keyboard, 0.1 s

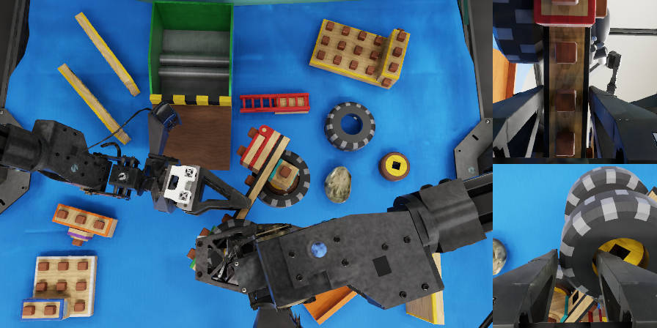R 32 489 -8, -1 100 1, -100 -1 0, 25. L 0 544 65, 98 4 -18, 4 -100 -1, 31. Camera 681, 2 98 21, 100 -2 0

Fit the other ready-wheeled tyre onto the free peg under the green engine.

R> d1 f3 x13 L> s1 x14
